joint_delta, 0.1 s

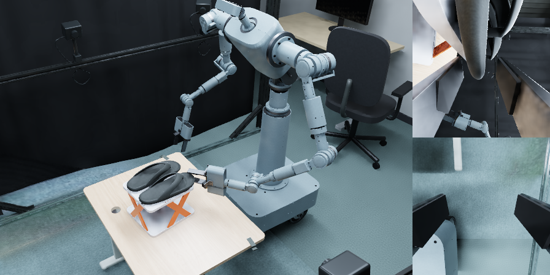R joints 116 -77 -88 -80 17 51 -8, 402 -395 -62, 27 2 -96, 3 -100 -1, 88. L joints -132 -59 155 -77 -26 -38 -86, 630 155 189, 62 -79 -2, 4 0 100, 43. Base. Head 0 70. Camera 1344 1435 1411, -44 -70 -56, -85 53 0

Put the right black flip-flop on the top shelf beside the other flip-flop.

R500500500500500500500499 L500500500500500500500499 B500500500 E500499
